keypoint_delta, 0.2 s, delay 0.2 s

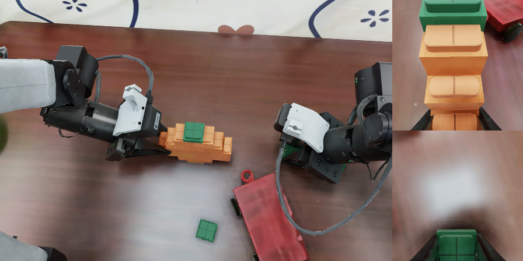R 160 549 184, -49 85 18, 37 1 93, 30. L -72 511 194, 84 54 -11, -11 -2 -99, 30. Camera 566, -3 92 39, 100 3 0

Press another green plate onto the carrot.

R501472522507496538484494483 L500500500504500530497499470
